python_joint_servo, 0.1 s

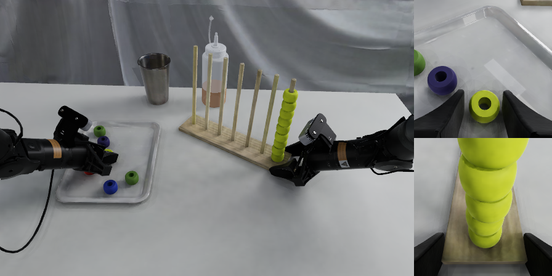R joints -15 131 -63 -89 -48 36, 432 -176 12, 39 72 -58, 87 -49 -2, 71. L joints 3 115 -43 59 -36 -29, 416 227 20, 66 -43 -62, -54 -84 2, 36. Camera -62 -20 513, 74 3 -67, 5 -100 2
right.servo_j([-0.266, 2.289, -1.092, -1.556, -0.841, 0.626])
right.gripper.move(0.071)
left.servo_j([0.059, 2.014, -0.747, 1.028, -0.626, -0.514])
left.gripper.move(0.036)

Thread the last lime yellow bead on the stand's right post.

right.gripper.move(0.063)
left.servo_j([0.059, 2.015, -0.746, 1.022, -0.627, -0.508])
left.gripper.move(0.038)
